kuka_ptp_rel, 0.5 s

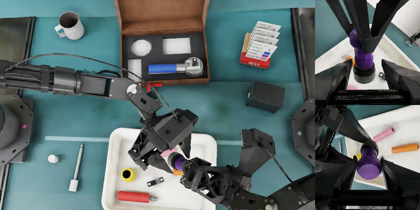R joints 34 1 21 -44 60 160, -111 -74 181, 41 52 -75, -16 -77 -62, 37. L joints 4 17 10 -60 47 83, -96 -43 157, -60 -49 -63, -69 71 11, 46. Camera -159 -11 792, 30 3 -95, 2 -100 -2

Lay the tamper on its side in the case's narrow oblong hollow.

R: GRIP(0.0)
L: PTP_REL {A1 -0.12, A2 -0.14, A3 0.04, A4 0.06, A5 -0.84, A6 -0.65}
